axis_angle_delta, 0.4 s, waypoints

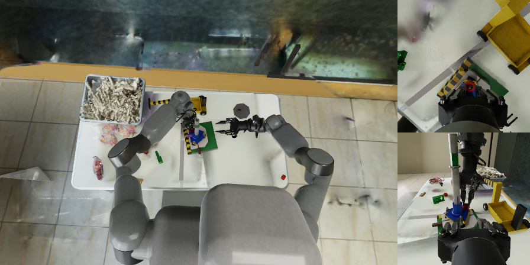R 519 -46 136, 3 90 -43, 100 -3 -1, 44. L 521 94 95, -9 -12 -99, 81 -58 0, 24. Camera 70 47 1388, 32 0 -95, 5 -100 1

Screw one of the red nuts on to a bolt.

right position: 0.1 0.1 0.0; rotation: -0.03 -0.94 0.33 0.1; gripper: 4.5
left position: -0.1 0.0 -0.1; rotation: 0.56 0.51 0.65 0.7; gripper: 3.9
